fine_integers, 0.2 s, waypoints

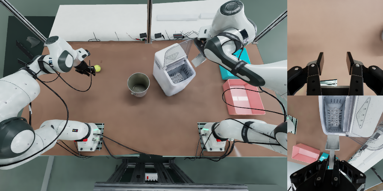R 482 -374 433, 20 -27 -94, 89 46 5, 19. L 414 457 272, 0 -12 -99, -1 -99 12, 45. Camera -31 43 1066, 32 1 -95, 0 -100 -1
48178,-37384,43304,14754,23996,-1864,1855,41360,45735,27246,30172,-130,-56,4507

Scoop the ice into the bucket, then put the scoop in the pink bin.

46602,-33889,42841,14137,23152,-2485,43,41357,45713,27246,30170,-138,-60,4429
